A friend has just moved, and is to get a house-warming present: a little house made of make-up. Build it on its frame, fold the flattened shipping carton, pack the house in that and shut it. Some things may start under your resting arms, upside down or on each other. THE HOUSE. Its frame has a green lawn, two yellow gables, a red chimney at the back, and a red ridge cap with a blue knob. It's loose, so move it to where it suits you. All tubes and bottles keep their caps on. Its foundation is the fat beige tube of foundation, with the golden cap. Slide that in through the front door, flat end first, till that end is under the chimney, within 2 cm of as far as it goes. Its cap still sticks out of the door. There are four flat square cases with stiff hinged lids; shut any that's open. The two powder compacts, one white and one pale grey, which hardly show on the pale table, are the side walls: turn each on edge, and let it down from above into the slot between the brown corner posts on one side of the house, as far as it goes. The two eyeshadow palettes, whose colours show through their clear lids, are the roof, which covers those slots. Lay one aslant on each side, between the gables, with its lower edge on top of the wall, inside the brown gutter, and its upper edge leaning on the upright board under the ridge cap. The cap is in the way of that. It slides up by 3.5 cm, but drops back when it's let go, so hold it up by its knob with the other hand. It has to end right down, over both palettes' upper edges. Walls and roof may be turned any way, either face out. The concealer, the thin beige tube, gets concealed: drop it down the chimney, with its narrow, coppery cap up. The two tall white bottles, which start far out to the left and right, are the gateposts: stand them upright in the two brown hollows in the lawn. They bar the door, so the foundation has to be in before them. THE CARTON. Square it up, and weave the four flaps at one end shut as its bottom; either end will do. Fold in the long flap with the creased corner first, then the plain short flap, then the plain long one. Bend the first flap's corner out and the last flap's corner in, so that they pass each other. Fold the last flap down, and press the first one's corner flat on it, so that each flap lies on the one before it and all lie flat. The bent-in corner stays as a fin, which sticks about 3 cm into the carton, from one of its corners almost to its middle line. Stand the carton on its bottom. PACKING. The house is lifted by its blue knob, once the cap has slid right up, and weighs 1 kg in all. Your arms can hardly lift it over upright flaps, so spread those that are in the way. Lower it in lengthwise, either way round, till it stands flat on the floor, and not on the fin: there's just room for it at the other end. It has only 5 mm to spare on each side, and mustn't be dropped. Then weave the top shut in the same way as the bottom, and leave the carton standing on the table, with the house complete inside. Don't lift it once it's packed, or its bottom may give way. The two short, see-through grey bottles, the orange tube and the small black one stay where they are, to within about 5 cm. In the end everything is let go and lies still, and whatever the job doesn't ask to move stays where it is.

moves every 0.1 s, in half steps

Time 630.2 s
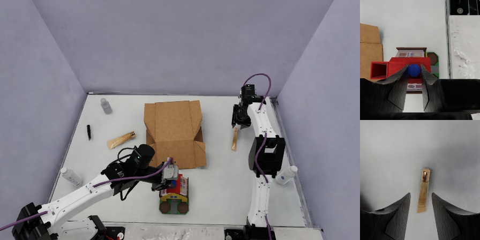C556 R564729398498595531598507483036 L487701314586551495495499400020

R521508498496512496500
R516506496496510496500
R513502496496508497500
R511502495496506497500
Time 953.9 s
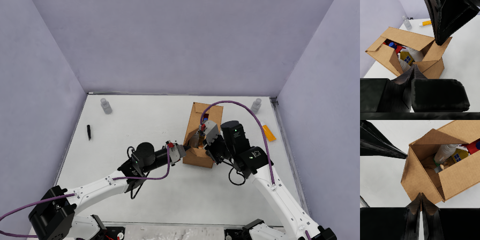C556 R515687342445567549566499575000 L502684345591506541537534414000

R501504497 L509520509495502507500
R501504497 L513520509494502505500
R501504497 L512520505496502504500
R501502497 L507520501496502504500
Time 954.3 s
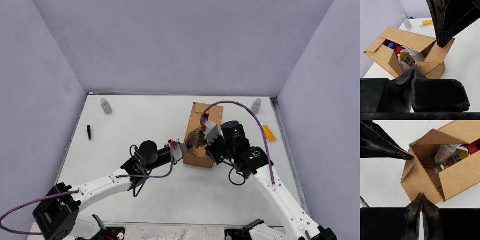C556 R515687342445567549566499575000 L504685347591507541536534413000

R501502497 L501516502496502504500
L498512501
L498510501
L500512500
L500512500
L500512500
L498512501
L498512501
L499512498
L501512497
L501512497
L499512498
L499512498
L499512498
L499512498
L499512498
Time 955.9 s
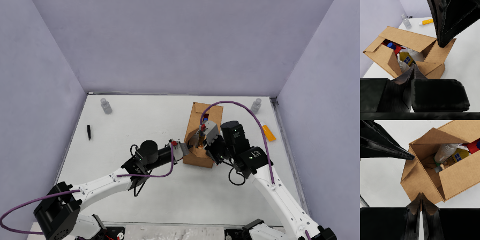C556 R515687342445568549566499575000 L504685347591508541536534413000

L498512496
L500510496
L498510496
L499508498
L499510498
L499510498
L499508498
L499508498
L477490507492498506500
